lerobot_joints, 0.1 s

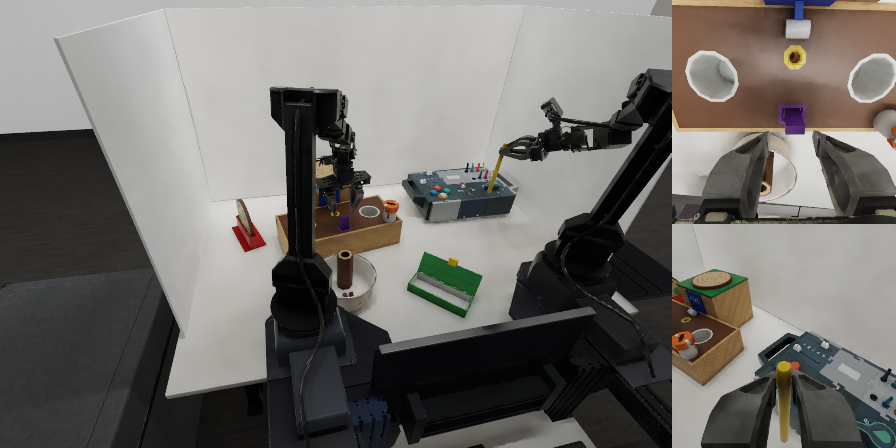R joints -40 -13 45 -105 -69 62, 344 -326 287, 70 59 -40, 65 -76 0, 11. L joints -25 11 19 -1 60 -33, 339 139 158, 0 -1 -100, 14 -99 1, 45. Camera -402 323 664, 79 -17 -59, -21 -98 0
{"right_j1.pos": -40.1, "right_j2.pos": -12.9, "right_j3.pos": 45.5, "right_j4.pos": -105.2, "right_j5.pos": -68.7, "right_j6.pos": 61.7, "right_grip.pos": 16, "left_j1.pos": -25.2, "left_j2.pos": 10.6, "left_j3.pos": 19.4, "left_j4.pos": -0.6, "left_j5.pos": 59.5, "left_j6.pos": -33.3, "left_grip.pos": 66}

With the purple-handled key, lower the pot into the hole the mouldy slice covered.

{"right_j1.pos": -40.1, "right_j2.pos": -12.9, "right_j3.pos": 45.5, "right_j4.pos": -105.2, "right_j5.pos": -68.7, "right_j6.pos": 61.7, "right_grip.pos": 0, "left_j1.pos": -25.4, "left_j2.pos": 11.2, "left_j3.pos": 19.9, "left_j4.pos": -0.6, "left_j5.pos": 58.4, "left_j6.pos": -33.4, "left_grip.pos": 67}
